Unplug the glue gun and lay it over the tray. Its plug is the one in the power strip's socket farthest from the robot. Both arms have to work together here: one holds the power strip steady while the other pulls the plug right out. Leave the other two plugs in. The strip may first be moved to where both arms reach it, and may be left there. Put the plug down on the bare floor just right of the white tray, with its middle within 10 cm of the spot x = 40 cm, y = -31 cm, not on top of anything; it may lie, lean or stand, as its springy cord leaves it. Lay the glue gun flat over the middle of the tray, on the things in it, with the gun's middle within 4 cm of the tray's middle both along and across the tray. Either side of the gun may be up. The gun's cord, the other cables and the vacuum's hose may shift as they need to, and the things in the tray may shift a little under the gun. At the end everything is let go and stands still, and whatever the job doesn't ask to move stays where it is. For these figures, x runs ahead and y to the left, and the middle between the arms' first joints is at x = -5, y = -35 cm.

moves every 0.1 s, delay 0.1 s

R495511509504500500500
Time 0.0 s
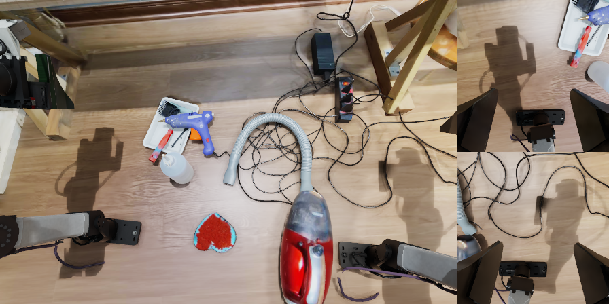C572 R615604295506587548600499491087 L397604316506587548600498491087

R491522519507501499500
R488526525511501499500
R487520532516502498495
R490515537521504497495
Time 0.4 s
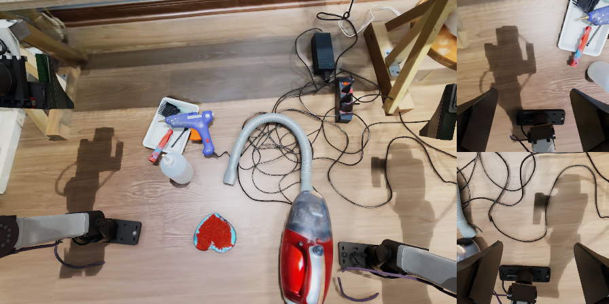C572 R612615297504588547600500492086 L397604316506587548600498491087

R491512537521504497500
R491512539522504497500
R491512542522504497500
R491511540522505498500
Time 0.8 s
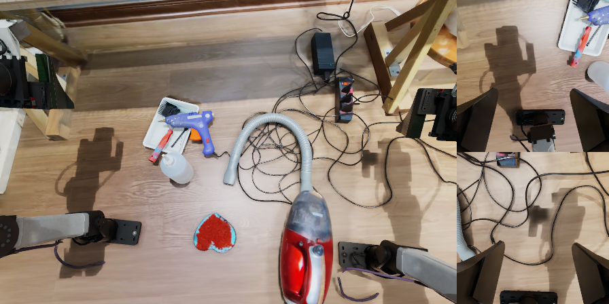C572 R608625305506582556600499492083 L397604316506587548600498491087

R490510541522505498500
R490510542523505498495
R490507541523504498495
R490507542523504498495
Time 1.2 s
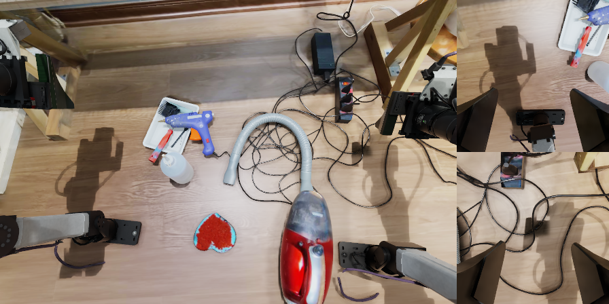C572 R604636313508576565599498490079 L397604316506587548600498491087

R490508543523505499500
R490510542522505499500
R489515542521505499500
R489515542520504499500
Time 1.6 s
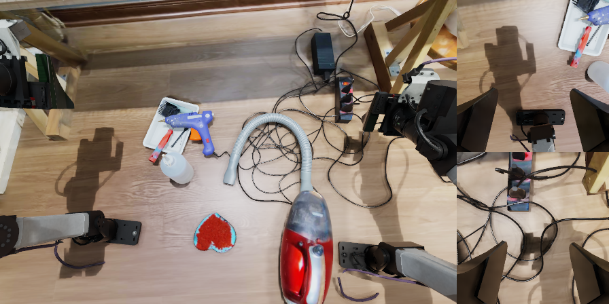C572 R600644321510566575599498488076 L397604316506587548600498491087

R489511541520504500500
R493501533518504500500
R495497529517504500495
R495496526516503500495
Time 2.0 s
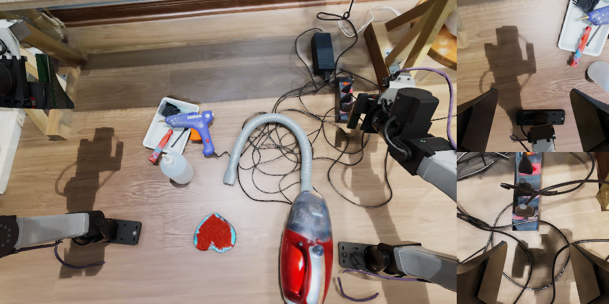C572 R597653329512558581599497487076 L397604316506587548600498491087

R494500524514503501500
R494502520511503501500
R495500517510503501500
R495497516510502501500
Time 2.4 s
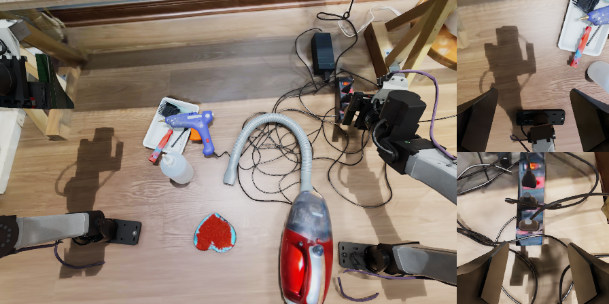C572 R595656334513551585599498486072 L397604316506587548600498491087

R496498513509502501500
R496500512508502500500
R496501511508502500500
R496500510507502500500
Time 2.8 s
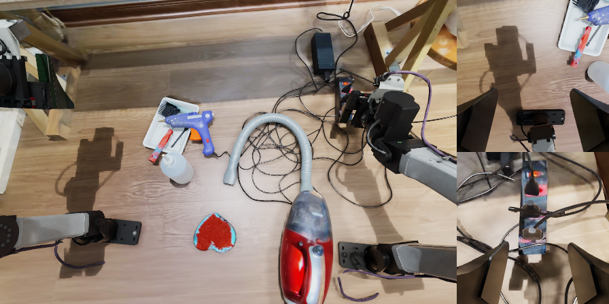C572 R595657337514547587599498485072 L397604316506587548600498491087

R497498508506502501500
R498496507506502501500
R498495506505502501500
R498497505504501501500
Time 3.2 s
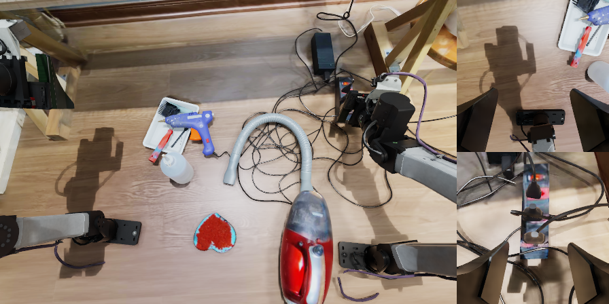C572 R594657338514545588599499485072 L397604316506587548600498491087

R498498504503501501500
R498498504503501501500
R498498504503501501500
R498498504503501501500
R498498504503501501500
R498498503503501501500
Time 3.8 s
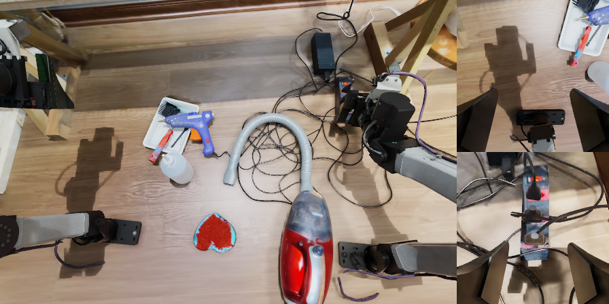C572 R594657339514544588599499484072 L397604316506587548600498491087

R499498502
hold
hold
hold
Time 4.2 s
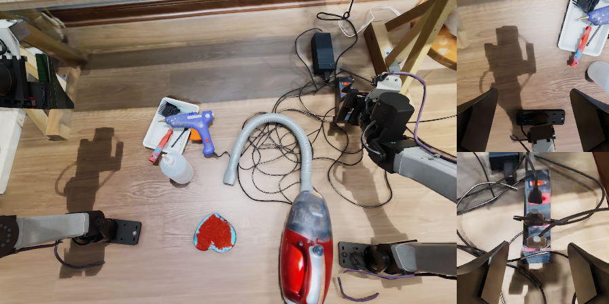C572 R594657340514543589599500484072 L397604316506587548600498491087

hold
hold
hold
hold
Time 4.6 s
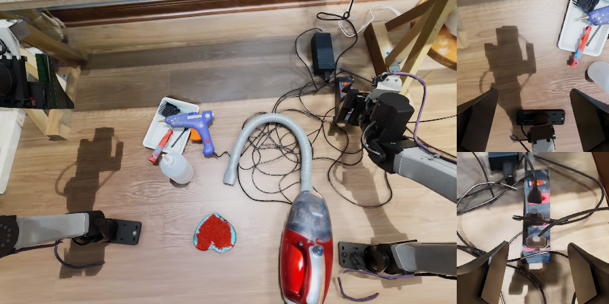C572 R594657339515542589599500484072 L397604316506587548600498491087

R499512505
R499524510
R499533513
R499529513
R500513512503500500500
